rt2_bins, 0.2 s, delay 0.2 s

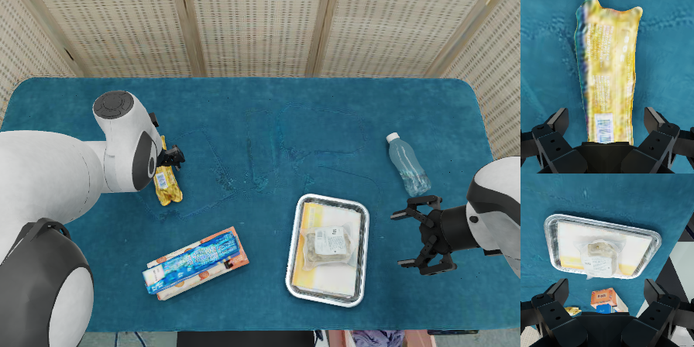R 376 -289 175, -4 57 -82, -100 -7 0, 85. L 550 267 32, 0 1 -100, 40 -92 -1, 85. Camera 225 -7 880, 37 1 -93, 5 -100 1

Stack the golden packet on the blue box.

0 128 128 128 128 128 128 0 128 128 128 128 127 128 69
